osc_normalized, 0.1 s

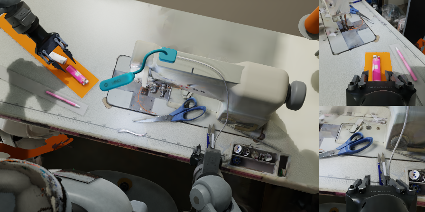R 278 -262 30, 53 5 -85, 8 -100 -1, 30. L 435 226 42, -32 -61 -72, -89 46 0, 42. Camera 69 -165 1267, 24 6 -97, 23 -97 0

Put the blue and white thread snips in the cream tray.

[-0.001, -0.036, -0.006, 0.000, 0.000, 0.000, 0.41, -0.005, 0.048, 0.085, 0.007, 0.006, 0.000, 0.17]
